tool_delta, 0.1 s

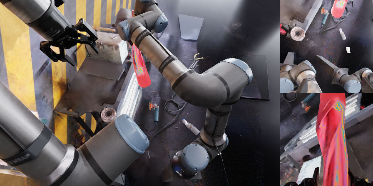R -48 578 784, -22 95 22, -71 0 -70, 45. L -179 320 358, 32 94 13, 91 -34 25, 87. Camera 1850, -2 82 57, 100 2 0

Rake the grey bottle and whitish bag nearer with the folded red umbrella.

R512490498501502502461 L500500500
